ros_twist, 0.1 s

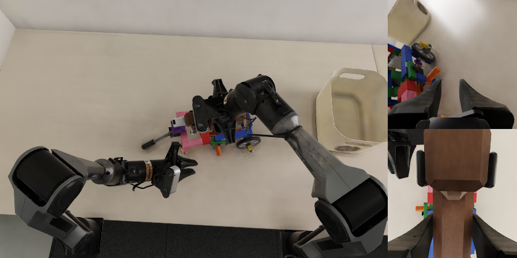R 302 -36 197, 14 31 -94, 94 25 23, 44. L 195 15 79, 25 -84 -49, -72 18 -67, 22. Camera -3 0 878, 37 2 -93, 6 -100 0

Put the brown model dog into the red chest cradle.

right_twist: {linear: {x: 0.005, y: 0.000, z: -0.007}, angular: {x: 0.00, y: 0.00, z: 0.00}}
right_gripper: {position: 0.000}
left_twist: {linear: {x: 0.000, y: 0.000, z: 0.000}, angular: {x: 0.00, y: 0.00, z: 0.00}}
left_gripper: {position: 0.023}
